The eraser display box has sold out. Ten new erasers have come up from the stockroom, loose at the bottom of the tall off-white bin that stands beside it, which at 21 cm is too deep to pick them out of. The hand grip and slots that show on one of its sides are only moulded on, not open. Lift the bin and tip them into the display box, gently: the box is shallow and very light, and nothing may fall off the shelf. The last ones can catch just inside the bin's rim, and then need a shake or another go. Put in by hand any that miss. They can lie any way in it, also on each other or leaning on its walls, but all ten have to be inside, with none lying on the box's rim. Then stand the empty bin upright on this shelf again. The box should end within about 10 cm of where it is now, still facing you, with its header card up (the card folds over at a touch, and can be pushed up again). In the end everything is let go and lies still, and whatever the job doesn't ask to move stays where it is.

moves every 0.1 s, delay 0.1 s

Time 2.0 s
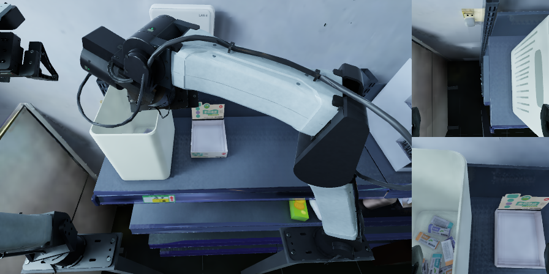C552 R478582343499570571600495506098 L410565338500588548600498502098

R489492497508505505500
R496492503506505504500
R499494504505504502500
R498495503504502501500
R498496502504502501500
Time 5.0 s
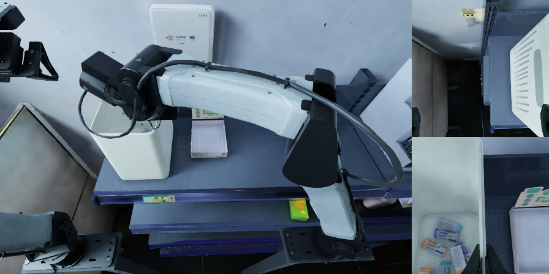C552 R473591346499569572600500502004 L410565338500588548600498502098

R499504498
R499496498
R499488499
R502475494497502505497
R505462489496503510497
R509460481492506516497
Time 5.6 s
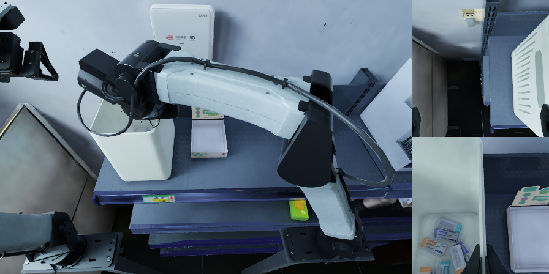C552 R475590345501572570600497502004 L410565338500588548600498502098

R510461477491510522497
R510461473489513527497
R513458469487514529497
R515458467486515530497
R516460467485516529497
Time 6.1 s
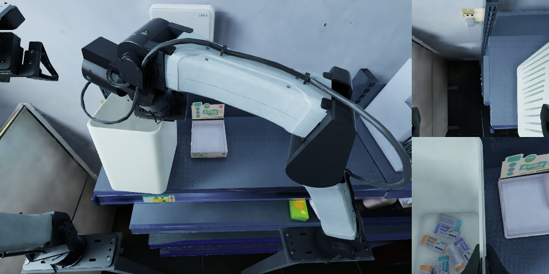C552 R480588337499583556599507491004 L410565338500588548600498502098

R518462469486518527497
R519464470486519526497
R520466473485520525497
R521467474485521524497
R520469476484521523497
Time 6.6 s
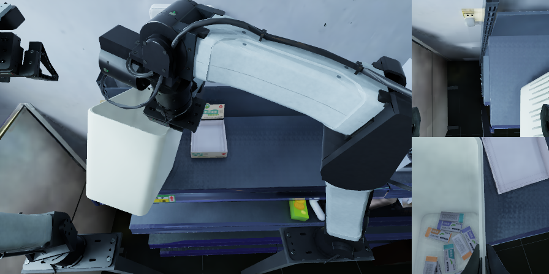C552 R487586325493593536593519469004 L410565338500588548600498502098

R518472475484520522497
R515473475483520521497
R512474475482519520497
R510476477482519519497
R510478477481519517497
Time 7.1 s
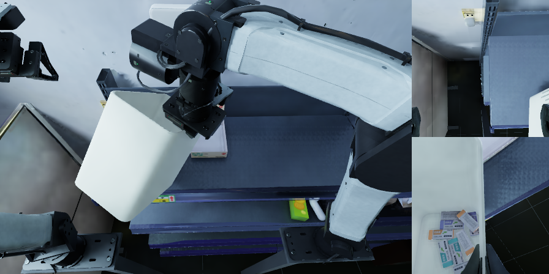C552 R494587318488598516581519444004 L410565338500588548600498502098

R508478479480518516497
R505478480480518516497
R503478483480517516497
R501478484480516517497
R499476488479516517497
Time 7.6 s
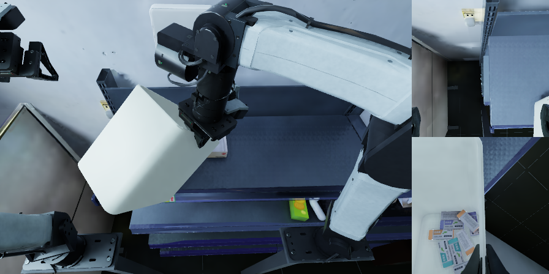C552 R499591314485599494564506424004 L410565338500588548600498502098

R496475491479515518497
R492474495480514519497
R490477498479513519497
R486478501480512519497
R483480502482509518497
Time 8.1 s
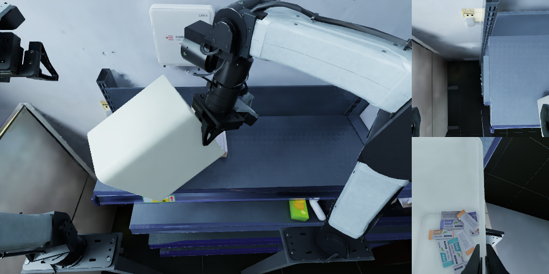C552 R501591316472593476546491412004 L410565338500588548600498502098

R482482501485507516497
R482481500488505515497
R483477498492503515497
R483475499494502515497
R483474501494502516497
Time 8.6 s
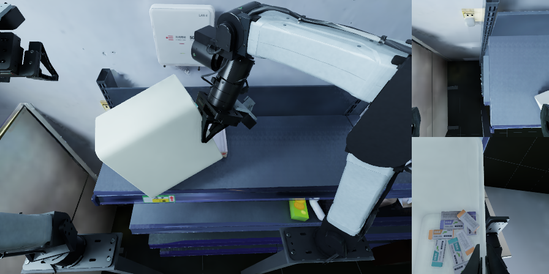C552 R501594319465587466537479410004 L410565338500588548600498502098

R482475503494503516497
R482474504494503516497
R482472502496502516497
R483470499498500515497
R483468498499500515497
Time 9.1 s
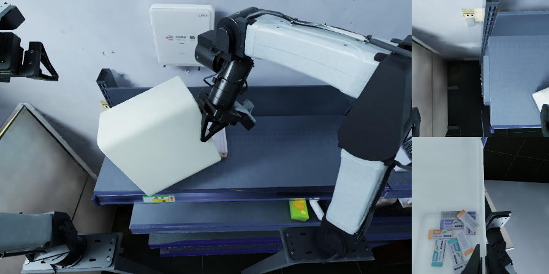C552 R500596321462584461533473410004 L410565338500588548600498502098

R483468498500500515497
R484468497500499515497
R484469498500499514497
R486472497500499513497
R490479495499499510497
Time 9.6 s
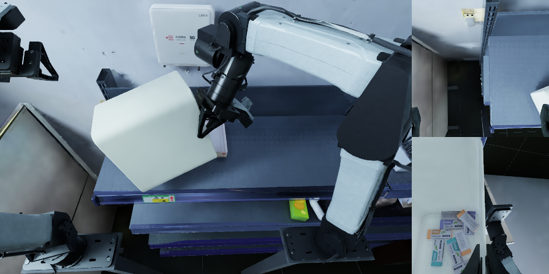C552 R498592322458582462535476409004 L410565338500588548600498502098

R495486494498499507497
R497489496500499505497
R498490498501500504497
R500492499502500503497
R500493499
